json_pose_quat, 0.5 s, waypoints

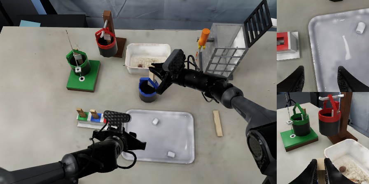R 424 -7 171, 48 81 -35, 86 -51 0, 9. L 209 84 97, 49 -9 -87, -20 -98 -1, 43. Camera -3 4 850, 44 5 -90, 5 -100 -3
{"right": {"position": [0.424, -0.007, 0.171], "rotation": [0.284, -0.713, -0.407, -0.496], "gripper": 0.009}, "left": {"position": [0.209, 0.084, 0.097], "rotation": [0.022, 0.961, -0.098, 0.257], "gripper": 0.043}}

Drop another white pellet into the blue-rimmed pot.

{"right": {"rotation": [0.283, -0.712, -0.407, -0.497], "gripper": 0.000}, "left": {"position": [0.150, -0.078, 0.085], "rotation": [0.030, 0.975, -0.182, 0.128], "gripper": 0.044}}
